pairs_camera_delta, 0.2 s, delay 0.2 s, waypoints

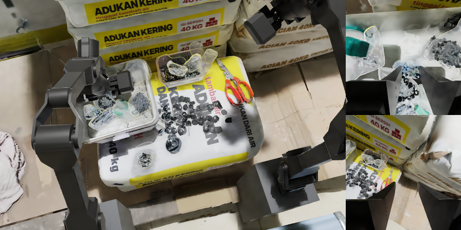R 232 -239 786, -13 -16 98, 78 -63 0, 39. L -199 -69 1058, 13 15 98, 97 -21 -10, 28. Camera 1025, 0 -36 -93

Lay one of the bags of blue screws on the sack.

R: position x=+0 y=+0 z=+0 rotation rx=-0.1 ry=-0.4 rz=-0.9 grip=+1 | L: position x=+0 y=+0 z=+0 rotation rx=-0.6 ry=-0.3 rz=-0.4 grip=-10
